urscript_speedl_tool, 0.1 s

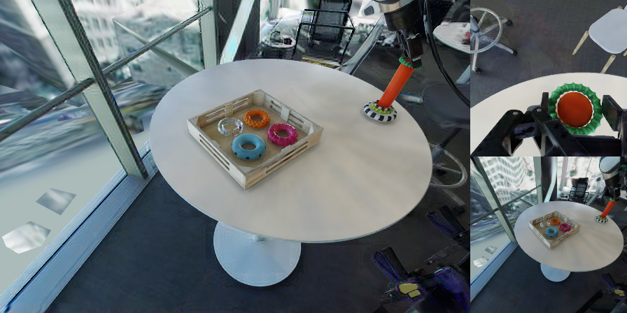R 525 282 661, 59 80 -16, -23 -2 -97, 63. Camera 479, 1 73 69, 100 -1 0

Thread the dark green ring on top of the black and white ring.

speedl(in_tool([-0.097, 0.006, 0.098, -0.02, 0.36, -0.02]), a=5)
rq_move(130)
